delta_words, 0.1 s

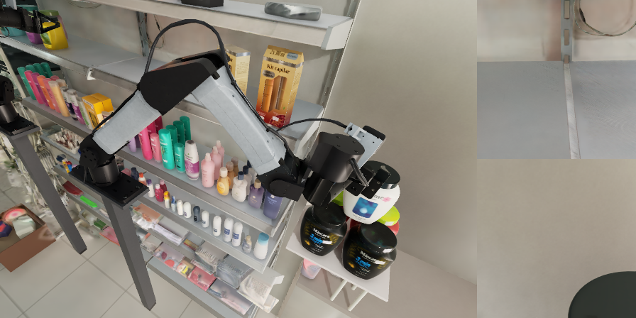R 298 296 428, 72 5 69, 69 9 -72, 98. L -670 173 964, 50 18 85, 86 0 -50, 98. Camera 600, 5 60 80, 100 -8 0

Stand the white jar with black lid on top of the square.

R left 30 up 32 near 16 tipnear 5 cw 10 tipright 2 open 1 L right 0 tipaway 0
